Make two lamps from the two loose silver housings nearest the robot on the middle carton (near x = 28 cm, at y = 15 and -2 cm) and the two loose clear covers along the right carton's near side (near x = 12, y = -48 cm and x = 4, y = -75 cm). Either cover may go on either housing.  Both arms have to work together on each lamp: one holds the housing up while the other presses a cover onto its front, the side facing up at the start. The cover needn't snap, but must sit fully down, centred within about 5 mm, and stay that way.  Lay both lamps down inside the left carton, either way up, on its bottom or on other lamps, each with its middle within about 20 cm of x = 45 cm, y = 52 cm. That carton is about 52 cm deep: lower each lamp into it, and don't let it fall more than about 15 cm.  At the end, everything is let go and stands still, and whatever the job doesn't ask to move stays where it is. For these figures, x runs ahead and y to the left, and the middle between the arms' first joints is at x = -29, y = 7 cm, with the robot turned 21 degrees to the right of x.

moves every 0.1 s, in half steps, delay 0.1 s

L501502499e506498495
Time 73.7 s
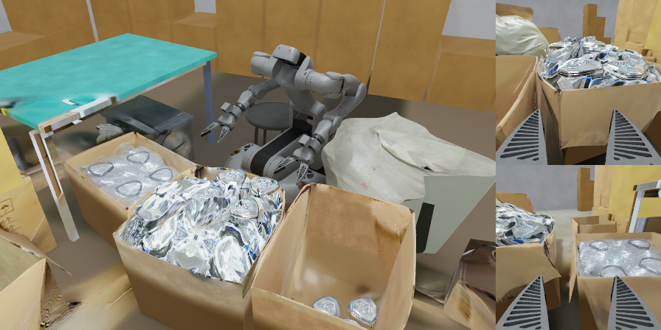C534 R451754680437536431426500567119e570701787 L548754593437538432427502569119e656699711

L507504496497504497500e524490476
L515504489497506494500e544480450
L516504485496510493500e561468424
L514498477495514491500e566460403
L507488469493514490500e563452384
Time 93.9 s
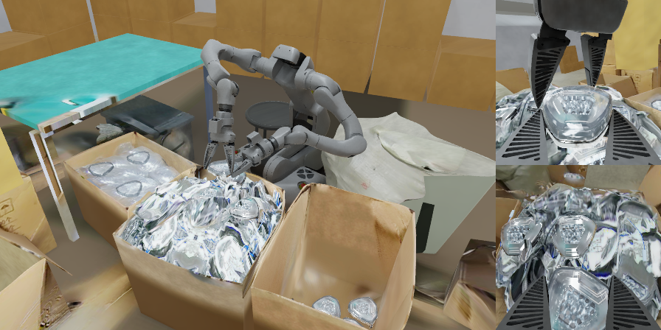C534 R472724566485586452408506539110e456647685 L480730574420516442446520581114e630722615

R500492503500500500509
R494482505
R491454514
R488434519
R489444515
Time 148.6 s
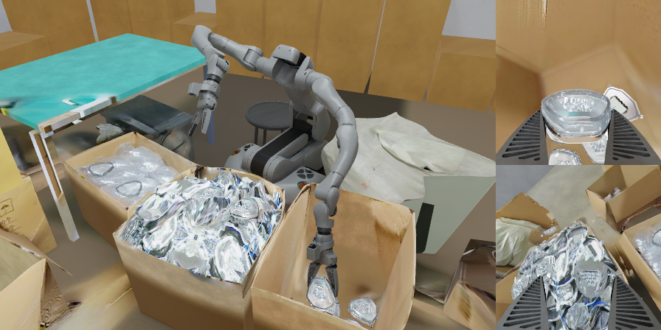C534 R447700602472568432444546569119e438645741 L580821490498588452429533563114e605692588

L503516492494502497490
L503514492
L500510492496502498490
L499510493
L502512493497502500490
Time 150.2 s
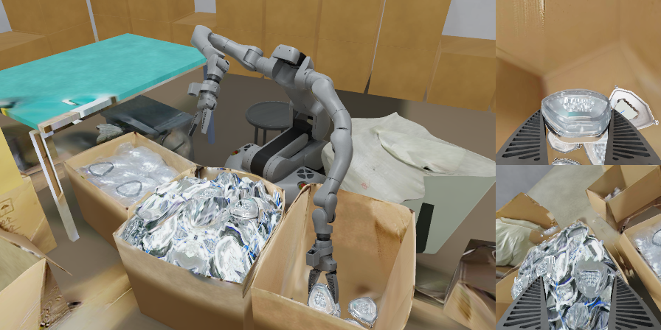C534 R447700602472568432444546569119e438645741 L581828486499584446431538561114e600698590

L499514501
L497514500
L499510501499500501490
L499510501
L499510501500498500490
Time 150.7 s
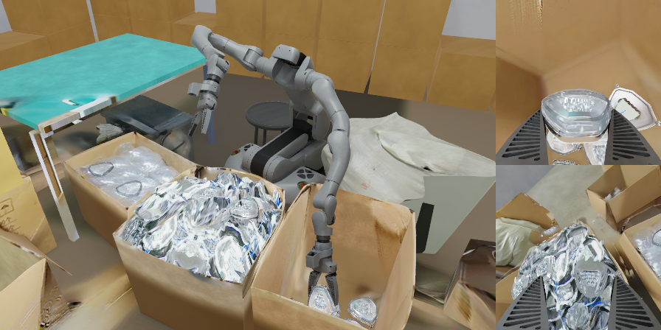C534 R447700602472568432444546569119e438645741 L581831486499584445431539561114e597700590

L497512500
L494508500
L496506498
L496508498497500500490
L496510498
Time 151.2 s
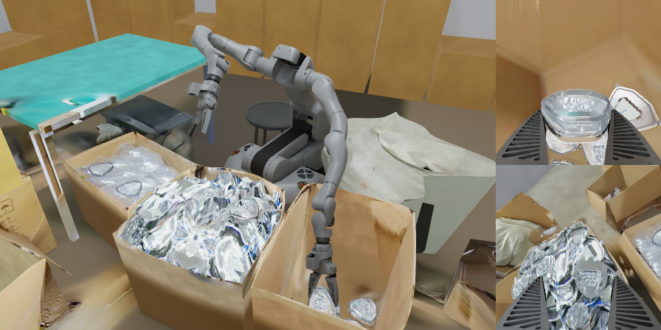C534 R447700602472568432444546569119e438645741 L581833486500584445430539560114e594702591

L500510500
L500510503
L498512504
L501512504
L501510507
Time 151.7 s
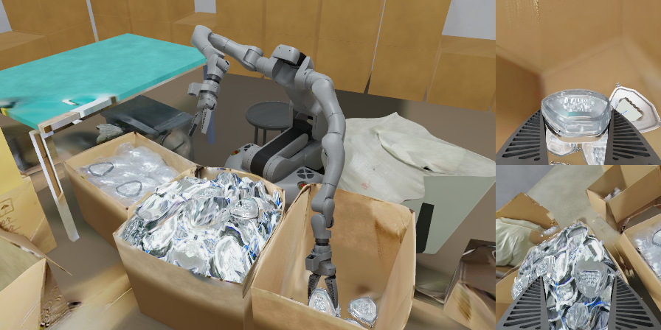C534 R447700602472568432444546569119e438645741 L581835486500583444430540560114e592704591

L501508510503500500490
L501508510
L504506510503502500490
L506508513
L506508513503502500490
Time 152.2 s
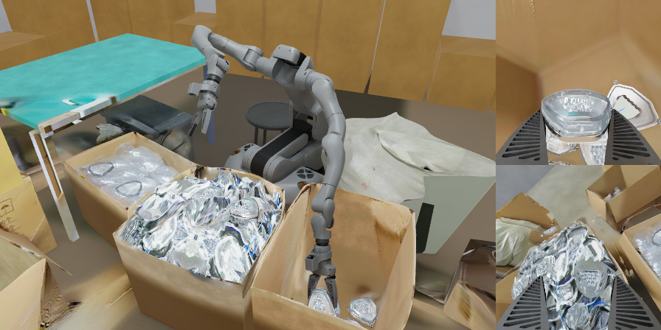C534 R447700602472568432444546569119e438645741 L582837488499584445431539561114e592705592

L505506512
L504504510504500502490
L505506512
L505506514
L505506512503500500490
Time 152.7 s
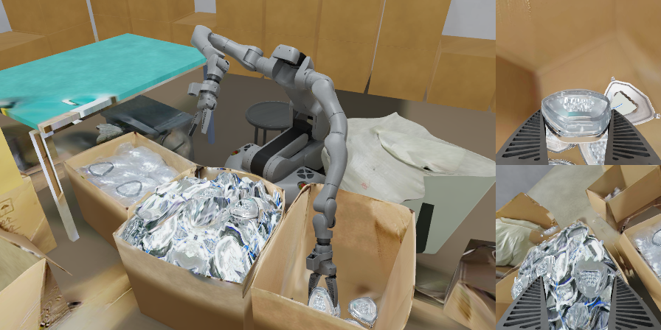C534 R447700602472568432444546569119e438645741 L582838490498585447432538563114e595704592

L505506512
L505506512506500500490
L508506515
L505502509
L504502510503500500490
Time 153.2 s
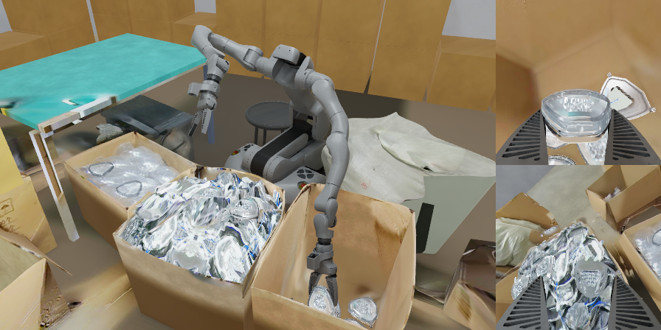C534 R447700602472568432444546569119e438645741 L583839492498586449433537564114e597704592

L504504513
L505506514504500502490
L505506512
L504504513504500502490
L501504516
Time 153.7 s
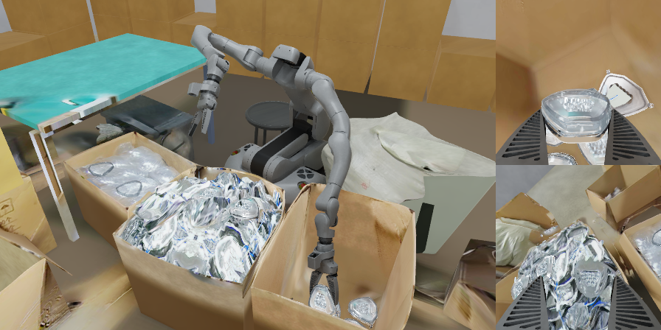C534 R447700602472568432444546569119e438645741 L584839494497586450433536565114e599703592

L503506516504502502490
L505504512
L505504512
L502504514503500500490
L504504513506500500490
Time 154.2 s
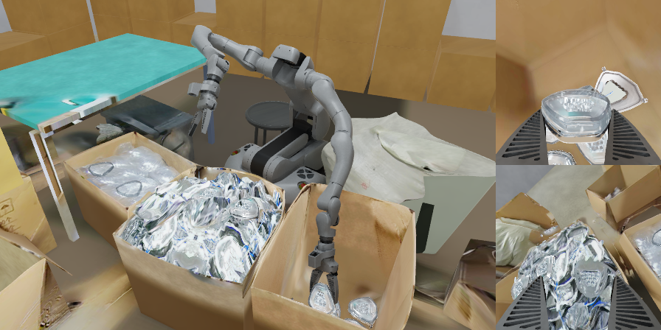C534 R447700602472568432444546569119e438645741 L584840497496587452434534567114e602703592

L502504511
L504502507
L503500506
L503500506
L503502506
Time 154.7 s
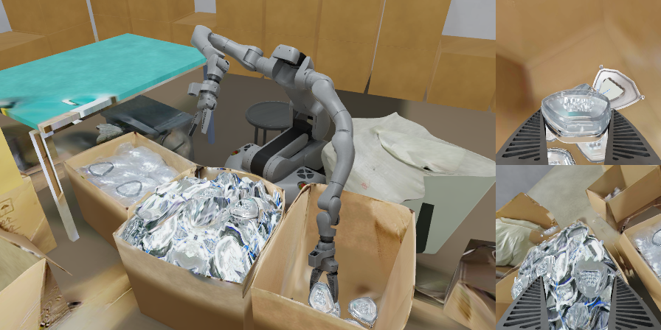C534 R447700602472568432444546569119e438645741 L585841498496588453435533568114e603702592

L503502503
L503502503
hold
hold
hold
hold
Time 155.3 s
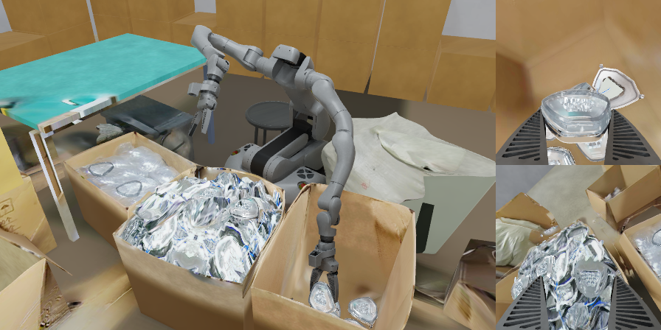C534 R447700602472568432444546569119e438645741 L585841498496588453434533568114e603702592

hold
L501502499
L504502499
L504504496501502501490
L509504495
L512504492
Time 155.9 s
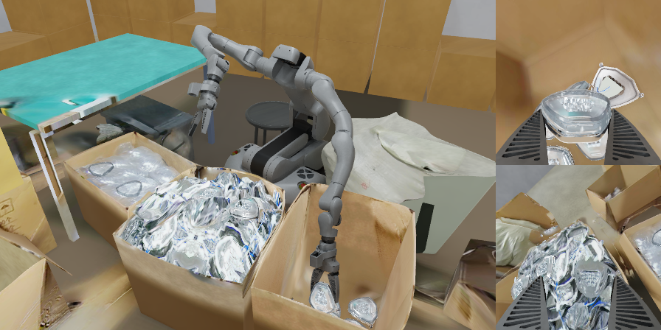C534 R447700602472568432444546569119e438645741 L586842499495589455434531568114e602703592

L505500493
L504502496
L507504496501502499490
L512506495
L506502497503504500490
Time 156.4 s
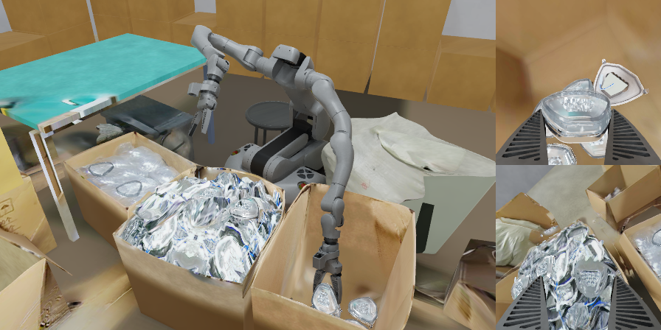C534 R447700602472568432444546569119e438645741 L589843498495590456434530568114e601704592

L503502500
L506500500501504499490
hold
L503500500
L506502503503502500490
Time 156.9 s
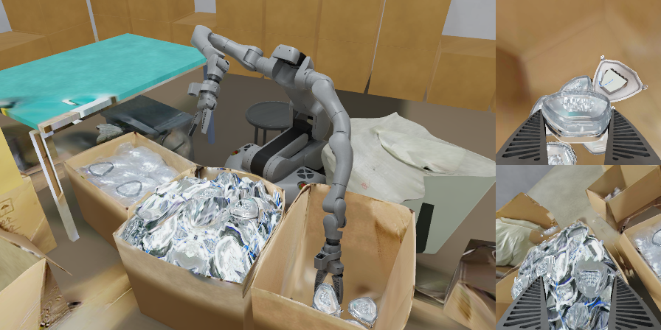C534 R447700602472568432444546569119e438645741 L590844499494591458435528570114e600704592

L508502506
L507500502
L504500504501504499490
L507502507503504497490
L508500509503504497490
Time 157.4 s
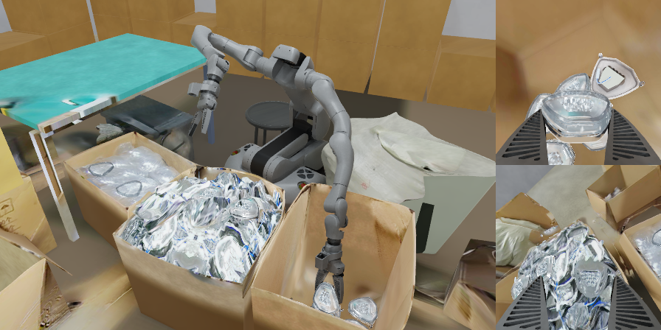C534 R447700602472568432444546569119e438645741 L591845501494592461435526572114e600704592

L506498503
L504498504503504497490
L504498510504504499490
L507496507504504499490
L504498504
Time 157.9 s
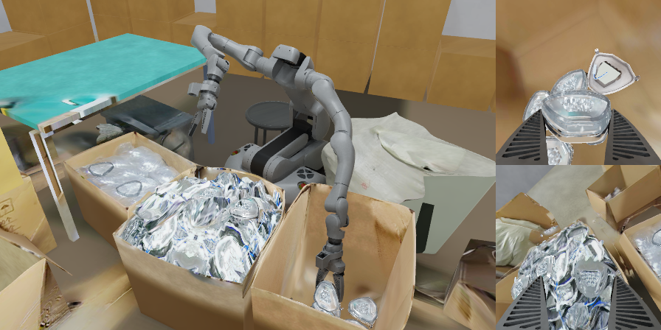C534 R447700602472568432444546569119e438645741 L592845503493593464437524574114e601703592

L504498502
L506498503500504497490
L506498503
L506500500
L506500497
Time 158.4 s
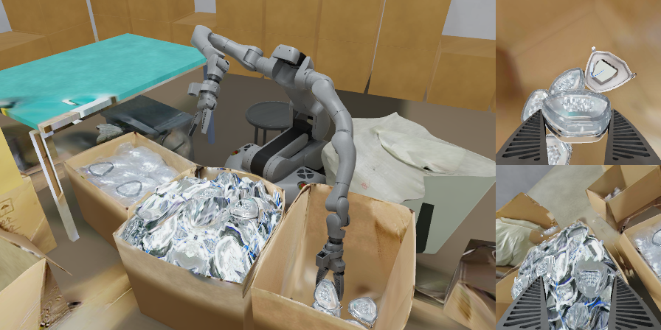C534 R447700602472568432444546569119e438645741 L592844505493593465438523575114e602702591

L503500497
L503500497
hold
hold
hold
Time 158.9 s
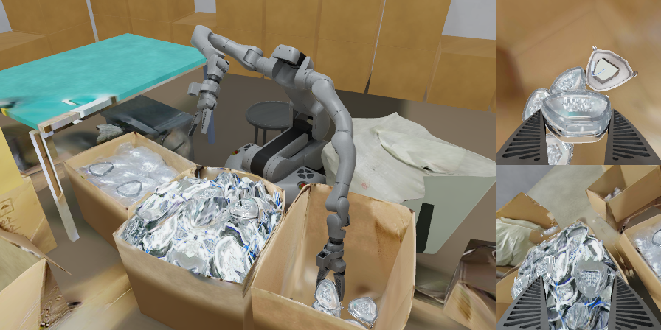C534 R447700602472568432444546569119e438645741 L593844505494593465439524575114e602702591

hold
L497496497
L499494496499498501490
L500490494496498501490
L499490493
L500492497496498501490
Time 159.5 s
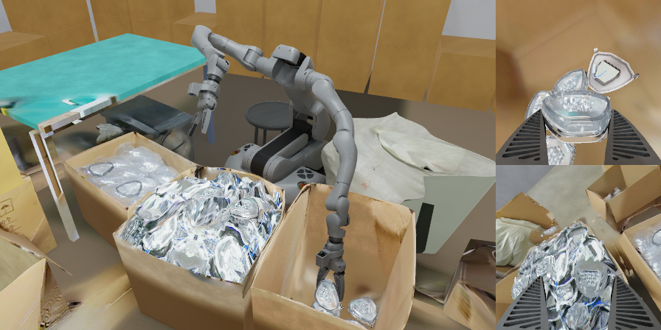C534 R447700602472568432444546569119e438645741 L593843503494593463439525575114e604701591

L499490496496496501490
L502492496496496501490
L502492496496498501490
L499494496496498501490
L496494490496496501490
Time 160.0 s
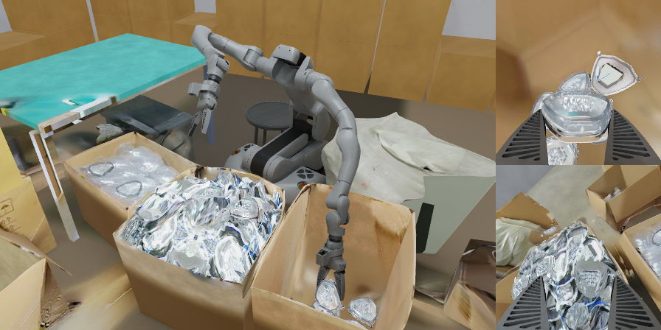C534 R447700602472568432444546569119e438645741 L593841502494591459438529573114e607700592

L495496491
L493498493497496503490
L495498488497496503490
L493500490497496503490
L493500490496496501490
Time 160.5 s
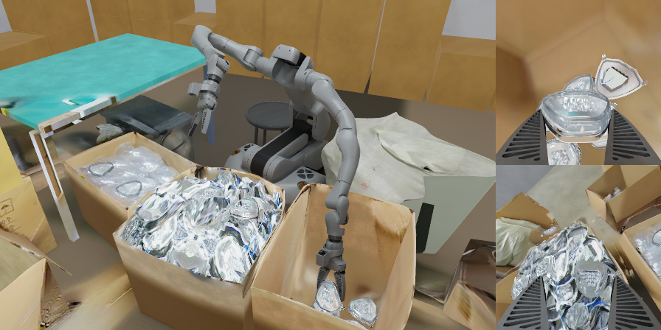C534 R447700602472568432444546569119e438645741 L592840500495590457436530571114e607700592

L492498488496496501490
L493500490
L494500487497496503490
L491498487496496504490
L492498488
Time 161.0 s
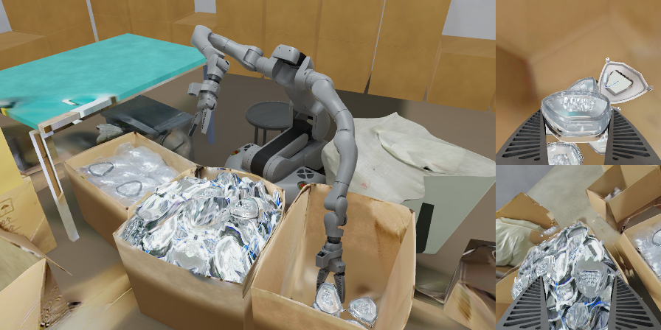C534 R447700602472568432444546569119e438645741 L592840497495589454435532569114e604702592

L496500493499496501490
L493500493
L495498494
L496498498
hold
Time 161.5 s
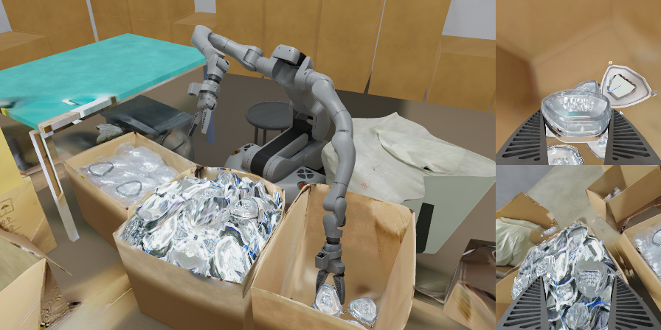C534 R447700602472568432444546569119e438645741 L591840495496588453434533567114e603703592

hold
hold
L497500500499500501514
L499500499499500501507
L501500501500498500506
L501500501
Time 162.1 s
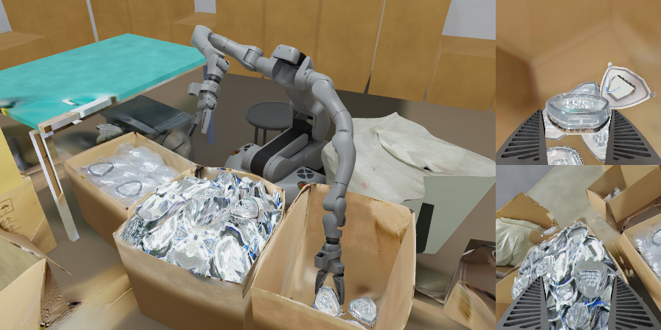C534 R447700602472568432444546569119e438645741 L590840495495588452433533567118e603703592

hold
hold
hold
hold
hold
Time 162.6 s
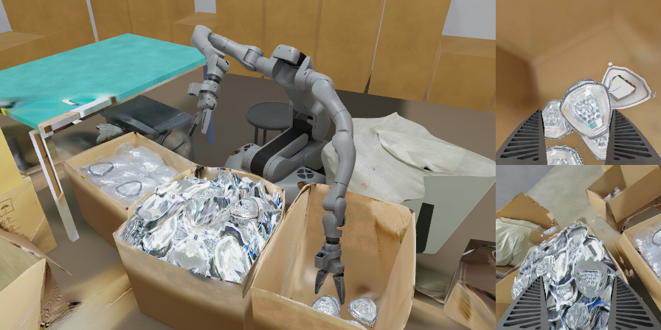C534 R447700602472568432444546569119e438645741 L590840495496588452433533567119e603702592

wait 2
L499488501500498503500
L498474504501494504500
L501448510502486509500
L501424513504480510500
L503406516505476512500
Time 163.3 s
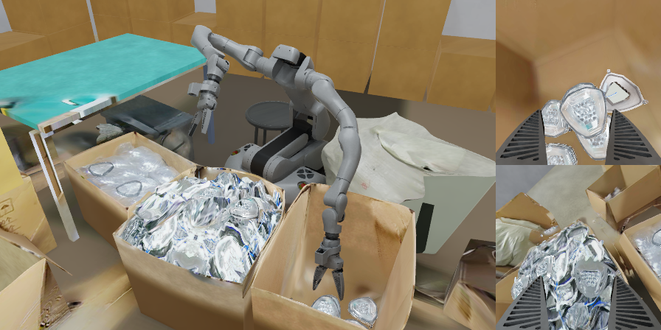C534 R447700602472568432444546569119e438645741 L589832497494588453427528562119e610696591

L502398517505474514500
L502394514505474514500
L503394516505474514500
L501394516505474514500
L502394514505474514500
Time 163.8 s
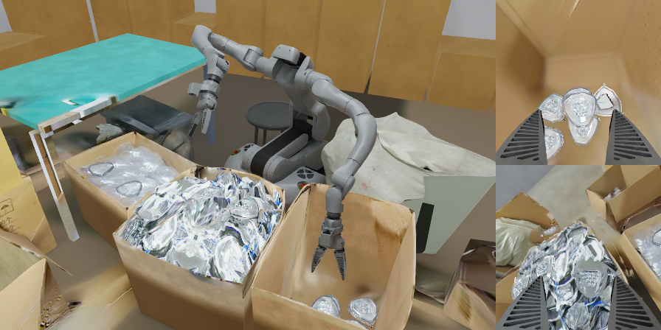C534 R447700602472568432444546569119e438645741 L587807502493590457411513543119e625680594

L499394511504474513500
L497392511502474514500
L507424532505486509500
L513434547505490506500e546510545
L502418541500502503500e547504546
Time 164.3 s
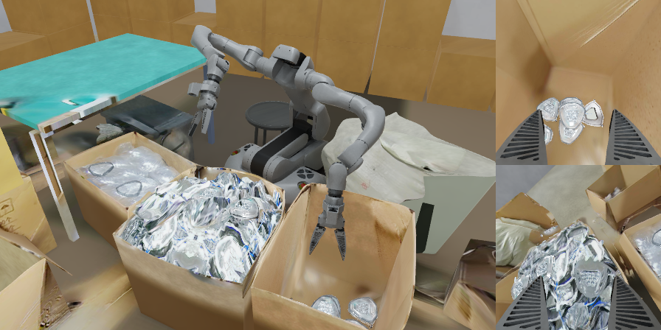C534 R447700602472568432444546569119e438645741 L582779501488588454404501526119e635672601

L492408539496510501500e549508545
L485402535492518500500e547520541
L483406529489522499500e542528535
L489426521490520498500e530528524
L485444513492516500500
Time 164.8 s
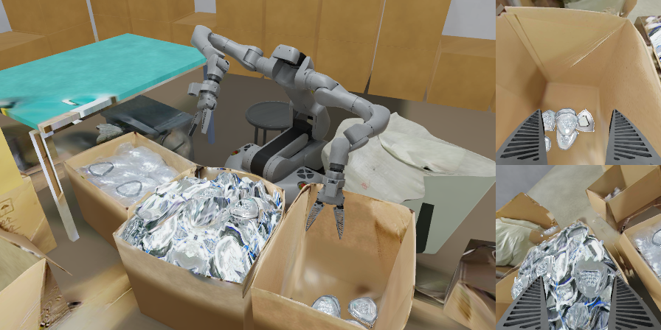C534 R447700602472568432444546569119e438645741 L577752505479583449407500537119e643674608

L486452502492512500500
L489466499494508500500
L496486498
L502494496
L504498496
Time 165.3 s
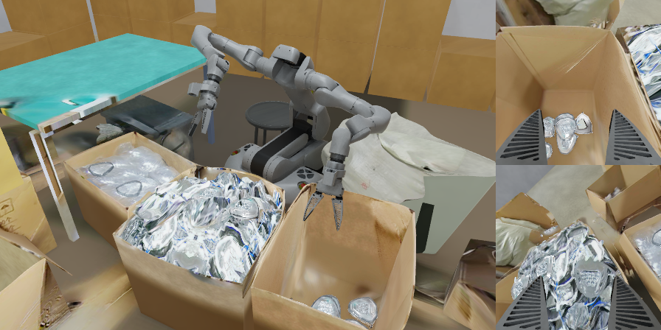C534 R447700602472568432444546569119e438645741 L574744506475581447410501544119e645676610

L502500496
L502500496
L502500496
hold
hold
hold
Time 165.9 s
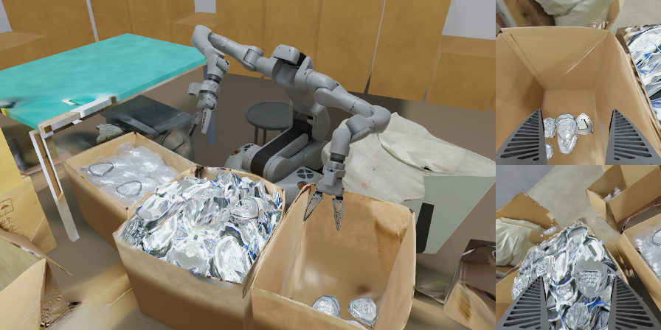C534 R447700602472568432444546569119e438645741 L574744506475581447410502544119e645676610

hold
hold
hold
hold
hold
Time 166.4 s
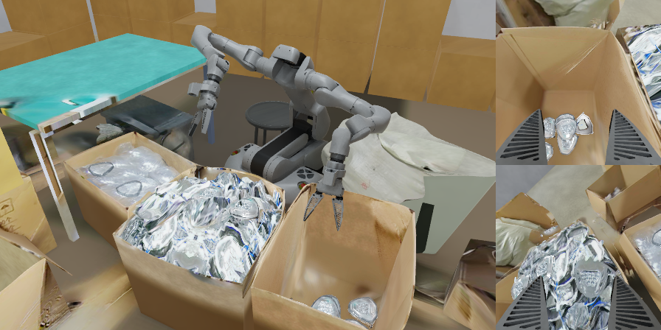C534 R447700602472568432444546569119e438645741 L574744506475581446410502544119e645676610

hold
hold
hold
hold
hold
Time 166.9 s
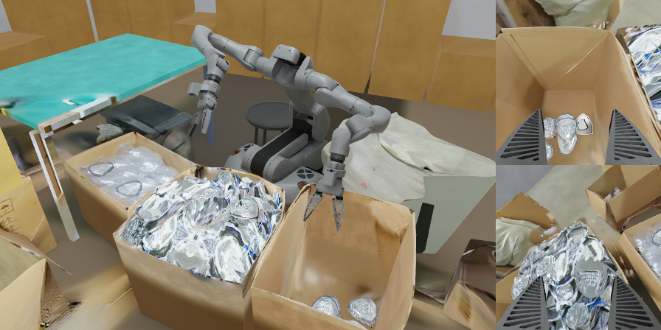C534 R447700602472568432444546569119e438645741 L574744506475581446410502544119e645676610

done
